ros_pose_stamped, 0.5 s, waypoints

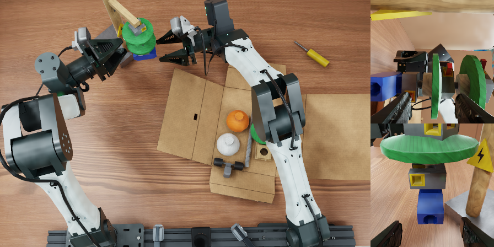R 498 100 116, -16 98 -12, 99 16 2, 54. L 476 204 173, 55 -84 0, 0 0 100, 34. Camera 20 2 890, 32 4 -95, -1 -100 -5
right_pose: {position: {x: 0.4985, y: 0.1003, z: 0.1163}, orientation: {x: -0.480, y: -0.574, z: -0.434, w: 0.502}}
right_gripper: {position: 0.0538}
left_pose: {position: {x: 0.4755, y: 0.2035, z: 0.1734}, orientation: {x: 0.678, y: 0.202, z: 0.200, w: 0.677}}
left_gripper: {position: 0.0338}

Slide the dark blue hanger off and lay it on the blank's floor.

right_pose: {position: {x: 0.4941, y: 0.1253, z: 0.1141}, orientation: {x: -0.494, y: -0.571, z: -0.429, w: 0.495}}
right_gripper: {position: 0.0527}
left_pose: {position: {x: 0.4721, y: 0.1793, z: 0.1751}, orientation: {x: 0.681, y: 0.185, z: 0.182, w: 0.685}}
left_gripper: {position: 0.0333}
